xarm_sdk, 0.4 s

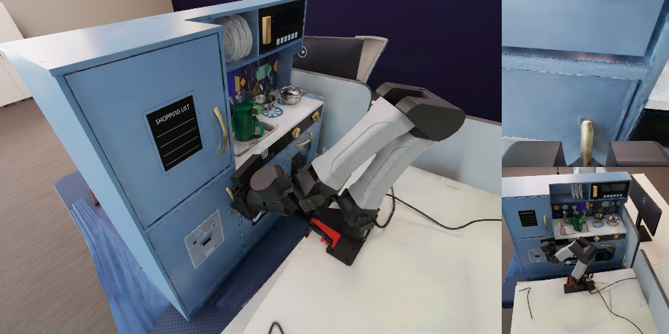R 279 170 79, 93 9 -36, 10 -99 1, 8. Camera -58 464 599, 51 -56 -65, -77 -64 -6
arm.set_servo_cartesian([278.7, 169.6, 79.1, 178.3, -69.2, 7.4])
arm.set_gripper_position(95)

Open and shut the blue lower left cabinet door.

arm.set_servo_cartesian([278.9, 162.0, 76.4, 176.8, -69.5, 7.5])
arm.set_gripper_position(554)
